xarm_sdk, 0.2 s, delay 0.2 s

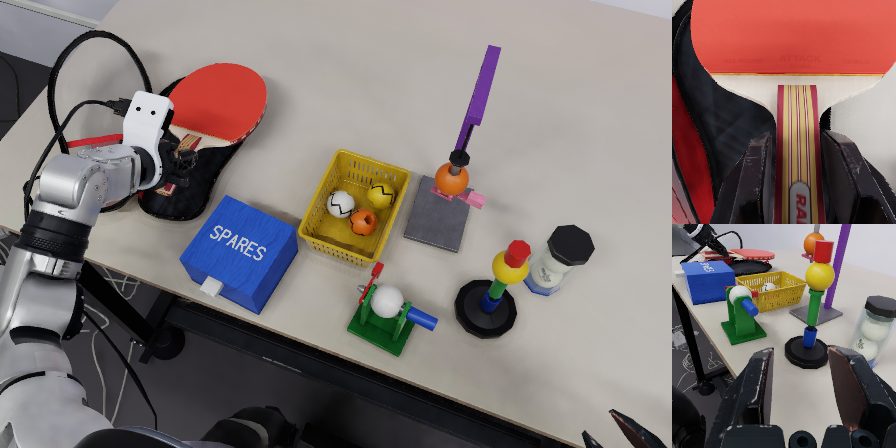R 249 -261 144, 54 84 -11, 84 -53 8, 32. L 381 331 73, 72 8 -69, 13 -99 2, 28. Camera 74 -59 687, 43 21 -88, 44 -90 0
right.set_servo_cartesian([249.0, -261.4, 144.1, 143.7, -82.0, 93.8])
right.set_gripper_position(316)
left.set_servo_cartesian([380.7, 330.6, 72.9, 178.2, -46.1, 8.7])
left.set_gripper_position(283)

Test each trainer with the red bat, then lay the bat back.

right.set_servo_cartesian([249.2, -261.2, 144.1, 143.6, -81.9, 93.9])
left.set_servo_cartesian([385.7, 360.3, 46.9, 179.2, -46.5, 16.0])
left.set_gripper_position(0)
